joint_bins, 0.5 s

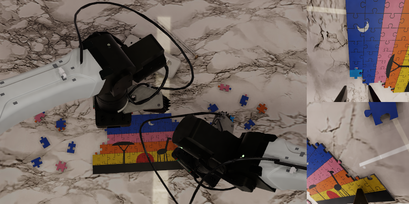R joints 64 98 49 -16 0 100, 163 -79 17, 19 36 -91, -56 -72 -40, 0. L joints -54 128 102 -68 2 32, 243 66 38, -6 2 -100, -99 -9 6, 28. Camera -2 -4 859, 32 -1 -95, 2 -100 2

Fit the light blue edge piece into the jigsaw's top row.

128 128 128 128 128 128 0 128 128 127 129 129 128 76
